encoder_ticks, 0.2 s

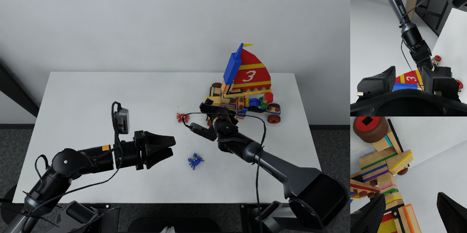R joints 38 90 -50 -75 30 -57, 382 -145 158, 79 -2 -62, 29 90 34, 68. L joints -28 51 -48 -79 48 -20, 156 26 370, 24 -95 -18, -25 12 -96, 44. Camera -4 14 884, 42 -1 -91, 1 -100 1
2476,3072,1474,1198,2395,1397,68,1728,2623,1506,1152,2596,1825,44

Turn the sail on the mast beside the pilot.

2486,3124,1490,1187,2413,1320,68,1728,2623,1506,1152,2596,1825,44
